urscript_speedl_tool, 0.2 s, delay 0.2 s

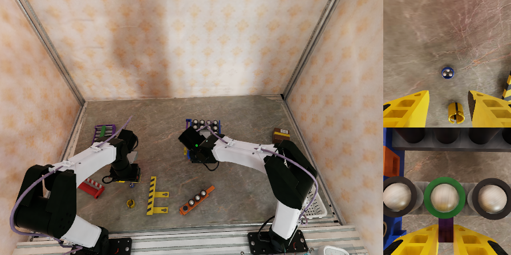R 55 747 448, 2 87 49, 100 -1 -3, 13. L -237 775 347, 0 100 0, 100 0 -2, 41. Camera 833, 1 78 62, 100 -2 0

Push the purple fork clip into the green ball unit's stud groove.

speedl(in_tool([-0.002, -0.001, -0.001, 0.00, 0.00, 0.00]), a=5) # right
rq_move(255) # right
speedl(in_tool([0.000, 0.000, 0.000, 0.00, 0.00, 0.00]), a=5) # left
rq_move(140) # left
